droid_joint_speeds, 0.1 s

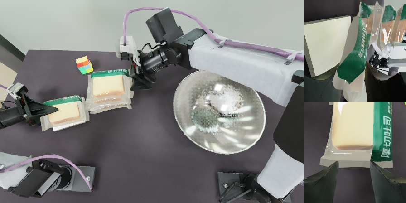R joints 39 117 90 -24 -50 -42, 310 90 128, -17 85 -50, 98 19 -2, 51. L joints 55 120 58 -69 63 48, 221 383 52, 56 -76 -34, 15 -31 94, 31. Camera 55 0 561, 39 4 -92, 4 -100 -2

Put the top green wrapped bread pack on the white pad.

[0.00, 0.00, 0.00, 0.00, 0.00, 0.00, 0.42, 0.00, 0.00, 0.00, 0.00, 0.00, -0.01, 0.41]
